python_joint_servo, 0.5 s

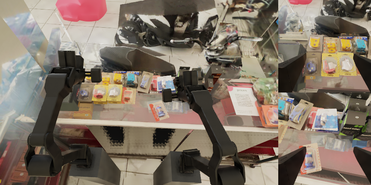R joints 10 68 57 -41 0 -1, 317 -198 187, 61 11 -79, 17 -99 0, 81. L joints 1 70 73 -45 1 0, 349 256 274, 74 1 -68, 2 -100 1, 86. Camera -124 -20 852, 54 2 -84, 5 -100 1
right.servo_j([0.166, 1.184, 1.003, -0.721, -0.002, -0.010])
right.gripper.move(0.081)
left.servo_j([0.021, 1.223, 1.277, -0.793, 0.009, -0.003])
left.gripper.move(0.086)

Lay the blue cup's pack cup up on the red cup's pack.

right.servo_j([0.213, 1.186, 0.936, -0.692, 0.001, -0.012])
right.gripper.move(0.082)
